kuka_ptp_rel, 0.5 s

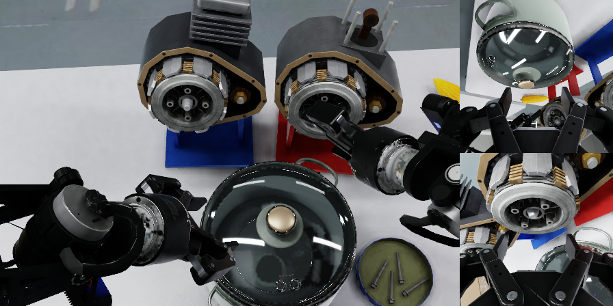R joints 103 -30 -28 98 13 -21 -8, 482 -55 240, 65 43 -63, -28 -64 -72, 77. L joints -113 49 24 -121 -115 26 -9, 330 92 251, 34 -46 -82, 81 58 1, 69. Camera 96 67 902, 46 1 -89, 3 -100 0

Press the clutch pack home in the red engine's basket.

R: PTP_REL {A1 -2.43, A2 2.34, A3 1.79, A4 -6.73, A5 -0.85, A6 2.94, A7 -1.32}
R: GRIP(77.6)
L: GRIP(70.2)
